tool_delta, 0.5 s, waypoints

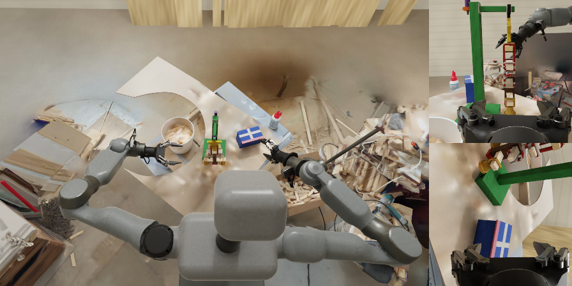R 222 1125 581, -50 56 66, -34 -83 45, 89. L -169 1151 556, 99 17 -1, -1 2 -100, 88. Camera 1295, 0 88 47, 100 1 0

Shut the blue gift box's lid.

done
